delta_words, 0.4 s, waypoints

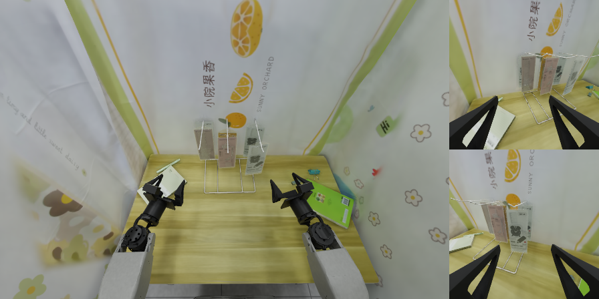R 219 591 350, -31 1 95, 95 0 31, 89. L -192 588 344, 30 0 95, 95 0 -30, 89. Base. Head 0 51. Camera 830, 0 77 64, 100 0 0

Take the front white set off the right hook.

R right 0 close 3 L right 0 tipaway 0 B500500500 E500512
